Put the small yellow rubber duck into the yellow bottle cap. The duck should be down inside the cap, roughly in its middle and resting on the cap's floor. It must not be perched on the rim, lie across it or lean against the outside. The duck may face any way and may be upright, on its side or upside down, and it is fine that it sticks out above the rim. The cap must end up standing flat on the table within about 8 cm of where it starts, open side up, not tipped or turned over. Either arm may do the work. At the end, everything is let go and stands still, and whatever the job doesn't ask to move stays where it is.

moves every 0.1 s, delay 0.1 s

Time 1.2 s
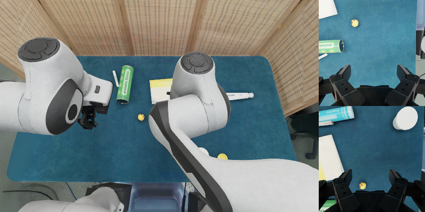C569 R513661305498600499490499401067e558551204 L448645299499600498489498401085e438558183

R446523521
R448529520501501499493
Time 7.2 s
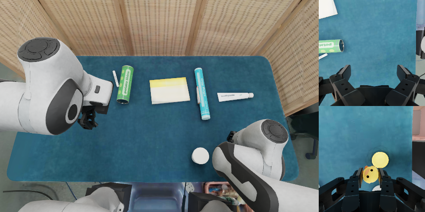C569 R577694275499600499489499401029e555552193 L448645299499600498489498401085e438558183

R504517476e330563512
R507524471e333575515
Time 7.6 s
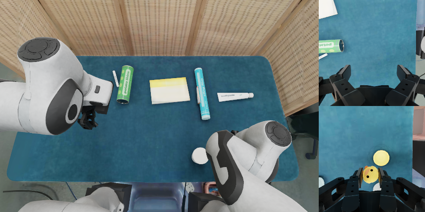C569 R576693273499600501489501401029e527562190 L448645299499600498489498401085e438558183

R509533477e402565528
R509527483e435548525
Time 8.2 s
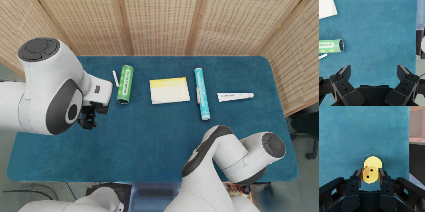C569 R578700268500600500489500401029e507576196 L448645299499600498489498401085e438558183

R502501498
R502501498
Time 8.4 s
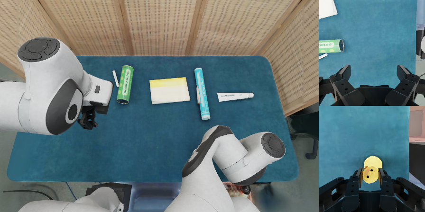C569 R578700268500600500489500401029e507576196 L448645299499600498489498401085e438558183

hold
hold
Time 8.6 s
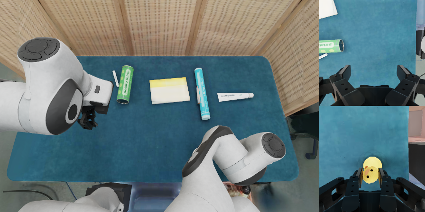C569 R579700268500600500489500401029e507576197 L448645299499600498489498401085e438558183

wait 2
R500503499
R501506498
R501512498
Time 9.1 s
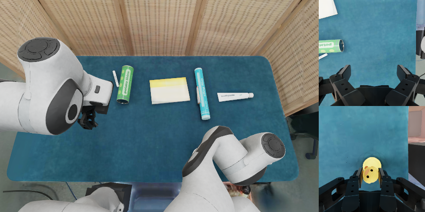C569 R579701267500600500489500401029e508575198 L448645299499600498489498401085e438558183

R501516498
R500516499
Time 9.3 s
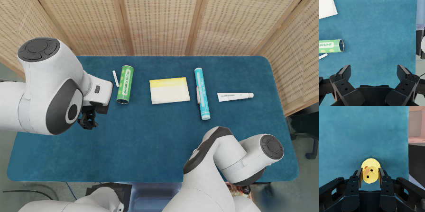C569 R579705266500600500489500401029e510573203 L448645299499600498489498401085e438558183

R500514501
R500510502e499502516
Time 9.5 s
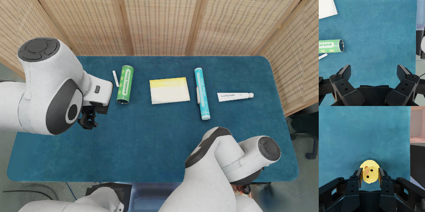C569 R579708266500600500489500401029e511572207 L448645299499600498489498401085e438558183

R500509502e497504513
R500505501
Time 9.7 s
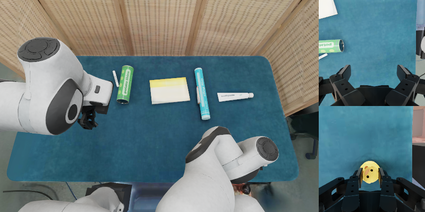C569 R579709266500600500489500401029e510572209 L448645299499600498489498401085e438558183

R500504501
hold
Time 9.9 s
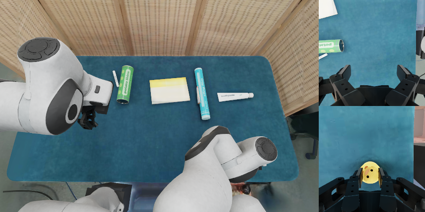C569 R579710266500600500489500401029e510573210 L448645299499600498489498401085e438558183

hold
hold
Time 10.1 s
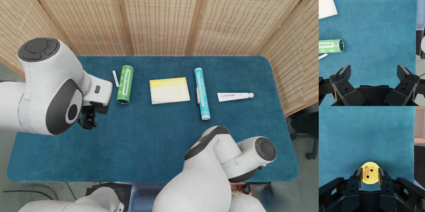C569 R579710267500600500489500401029e510573210 L448645299499600498489498401085e438558183

hold
hold
R500499500500500500519
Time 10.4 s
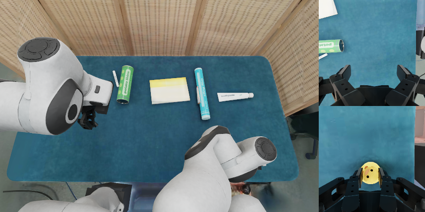C569 R579710267500600500489500401029e510573210 L448645299499600498489498401085e438558183

R500499500500500500519
R500494500500500500519
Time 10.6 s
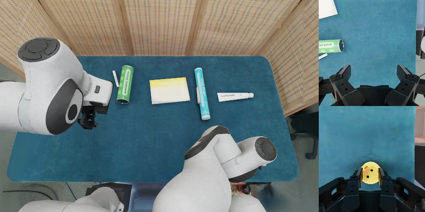C569 R579710267500600500489500401035e510573210 L448645299499600498489498401085e438558183

R500488499500500500512
R500475498
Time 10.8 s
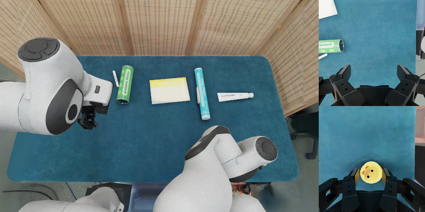C569 R579707267500600501489501401048e509573205 L448645299499600498489498401085e438558183

R499466498
R499459498
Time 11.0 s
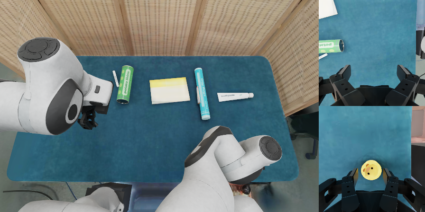C569 R579700267500600501489501401047e500586196 L448645299499600498489498401085e438558183

R500456497e450587462
R500466498e481544480
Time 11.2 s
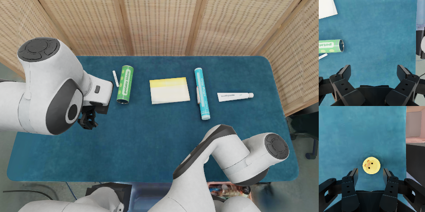C569 R580693267502600500489500401047e494597190 L448645299499600498489498401085e438558183

R497478499
R499493499
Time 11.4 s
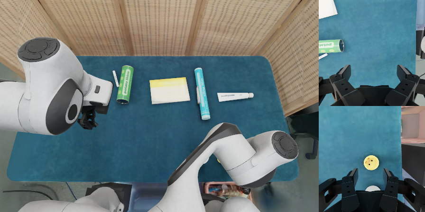C569 R579688267500600500489500401047e492601187 L448645299499600498489498401085e438558183

R501496500
hold
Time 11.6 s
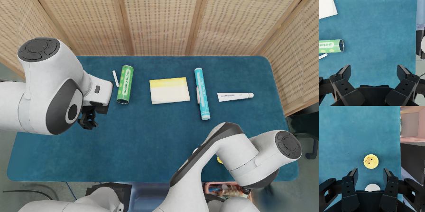C569 R579688267500600501489501401047e492601187 L448645299499600498489498401085e438558183

hold
hold
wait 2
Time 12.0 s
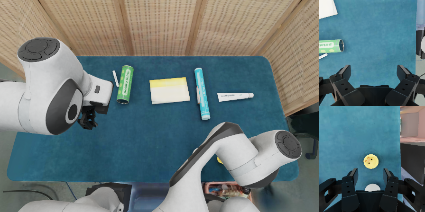C569 R579688267500600500489500401047e492601187 L448645299499600498489498401085e438558183

hold
hold
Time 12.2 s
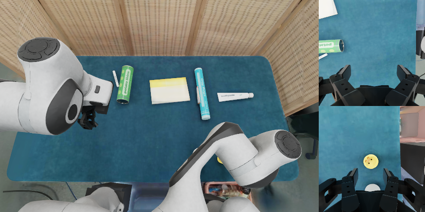C569 R579688267500600500489500401047e492601187 L448645299499600498489498401085e438558183

hold
hold
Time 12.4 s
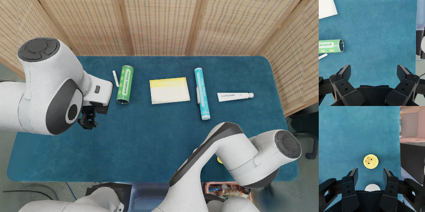C569 R579688267500600500489500401047e492601187 L448645299499600498489498401085e438558183

hold
hold
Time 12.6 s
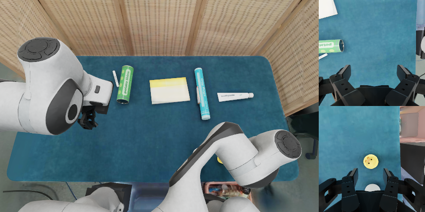C569 R579688267500600500489500401047e492601187 L448645299499600498489498401085e438558183

hold
hold
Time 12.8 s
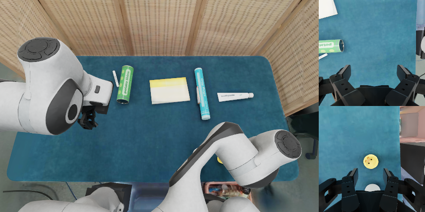C569 R579688267500600500489500401047e492601187 L448645299499600498489498401085e438558183

done
